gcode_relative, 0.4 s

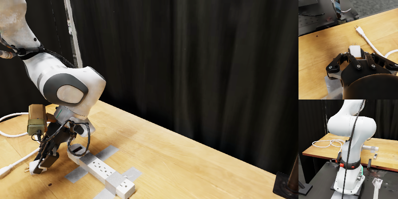R 405 142 18, -60 25 -76, 39 92 0, 43. Camera 276 -413 456, 70 56 -43, 62 -79 -1

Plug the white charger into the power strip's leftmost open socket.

G91 G1 X7.3 Y-10.5 Z31.0 A-3.2 B-7.9 C-5.8 S2.9
